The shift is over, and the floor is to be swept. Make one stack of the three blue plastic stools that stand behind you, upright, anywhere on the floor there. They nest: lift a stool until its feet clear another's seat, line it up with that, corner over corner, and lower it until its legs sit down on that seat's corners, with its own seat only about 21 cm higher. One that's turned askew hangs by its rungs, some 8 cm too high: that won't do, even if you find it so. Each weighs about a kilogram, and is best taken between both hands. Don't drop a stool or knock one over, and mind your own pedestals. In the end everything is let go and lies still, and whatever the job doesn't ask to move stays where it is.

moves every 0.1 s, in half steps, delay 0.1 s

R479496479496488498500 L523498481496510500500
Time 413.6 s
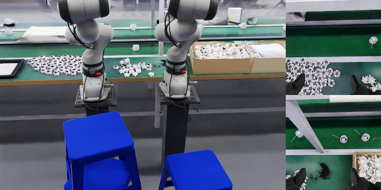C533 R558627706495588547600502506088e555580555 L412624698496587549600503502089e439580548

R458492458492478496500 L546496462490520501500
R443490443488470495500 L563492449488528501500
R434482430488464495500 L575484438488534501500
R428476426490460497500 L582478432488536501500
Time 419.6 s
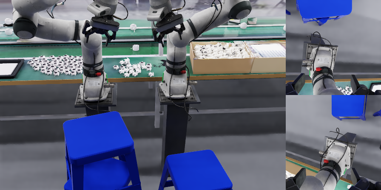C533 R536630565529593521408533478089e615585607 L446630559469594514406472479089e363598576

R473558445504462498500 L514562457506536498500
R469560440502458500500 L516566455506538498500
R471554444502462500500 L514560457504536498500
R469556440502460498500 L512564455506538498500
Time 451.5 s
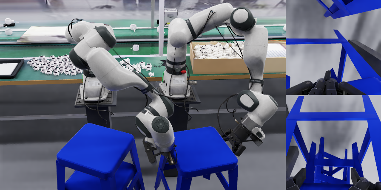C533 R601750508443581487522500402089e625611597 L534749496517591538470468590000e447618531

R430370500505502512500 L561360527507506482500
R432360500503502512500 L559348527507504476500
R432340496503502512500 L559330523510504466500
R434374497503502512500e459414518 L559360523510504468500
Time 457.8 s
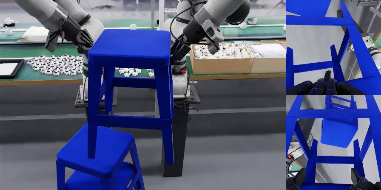C533 R523615491438578510486502401089e574556604 L458613501562575523494474597000e383566600

R367446481493522518500 L468436504495516482500
R363444483493524516500 L464436504495518482500
R361442485493524516500 L462436506495518482500
R368440487493524516500 L470436504495518482500
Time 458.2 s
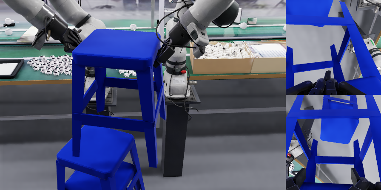C533 R510615488439578514479501402089e567555598 L446613503563575519501475597000e380568607

R364438491495524516500 L468436504493518480500
R360436493495524518500 L466436502493518482500
R364438497497522518500 L468436498493516482500
R360442497499524518500 L464436496493518482500
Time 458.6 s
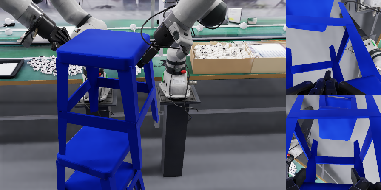C533 R497614486441579517471500404089e563556591 L434613506564575514508475596000e377570614

R356446495499524520500 L462436494493518482500
R362448493501522522500 L468438490491518482500
R370462493503520524500 L479450485491516482500
R384472494503516524500 L491462480489512481500
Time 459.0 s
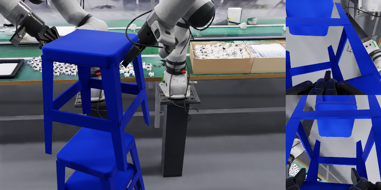C533 R485613485444580521464499407089e563559585 L423613508565575510514475596000e376571619

R394480495503514522500 L501470476489510481500
R402480495503512522500 L507472472489508481500
R414472498501510520500 L518466469487508479500
R422470498501508520500 L524464467485506479500
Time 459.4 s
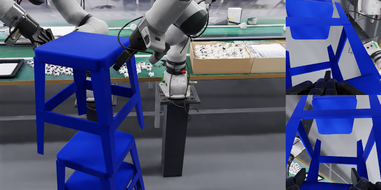C533 R479617484443579524460499408089e565562579 L417616509565575509517474595000e375573622

R430470498501506520500 L530464463485506481500
R432472498499506518500 L532464462485506481500
R434476499499504518500 L534466462483504481500
R432480498499504518500 L532466462483504481500
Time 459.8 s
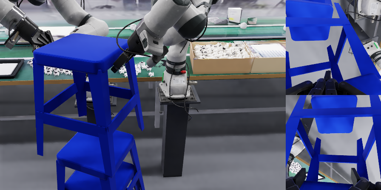C533 R477618484443578525459500409089e565563577 L417619510566575508518474595000e374574623

R432482500499504518500 L532468462483504481500
R432480500499504518500 L534462464485504481500
R432474498497504518500 L534456464485504481500
R434470499497504518500 L534452464485504481500
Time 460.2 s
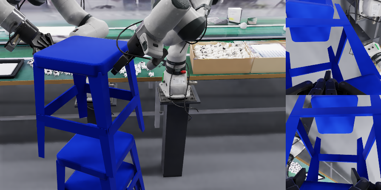C533 R477620484442578526460500409089e566564576 L416621510565575508518474595000e374574623

R434466499497504518500 L536448464483504481500
R434464499497504518500 L536448464483504479500
R434464499497504518500 L536448464485504479500
R434464499497504518500 L536448464485504479500
R434464499497504518500 L536448466485504479500
R434464499497504518500 L536448466485504479500
R432488494501504514500 L538466462487504477500
R432512490505502512500 L540486460491504476500
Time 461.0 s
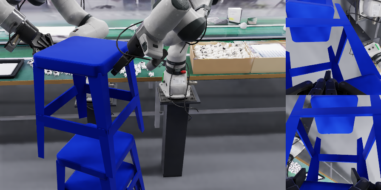C533 R477621484442578525460500409089e566564576 L416621509565575508518474595000e374574623

R431532488509500511500 L540504456493504474500
R431542488514498509500 L542514454495504474500
R431546488511498511500 L542522454493504476500
R430550490509500514500 L542528454493504478500
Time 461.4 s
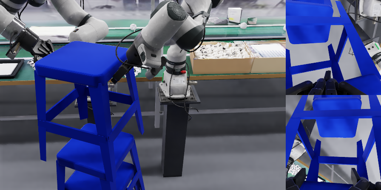C533 R477630483445579529459505409089e566566572 L416629509568573510518470594000e372575621

R428552490505500516500 L540534456491504482500
R430556492503500516500 L540540456489504481500
R430558492499500516500 L540546458489504483500
R430560494499500516500 L542548458489504483500
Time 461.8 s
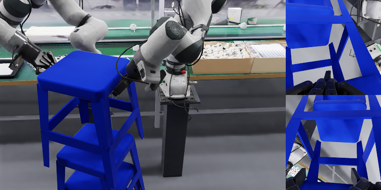C533 R477643483446578531460509409089e567570568 L416641509569572511518468593000e371577619

R430562494497500516500 L542550458489504483500
R432564494497500516500 L544550456489504483500
R432564492497500516500 L544550456489504483500
R432564494499500514500 L544550456489504483500
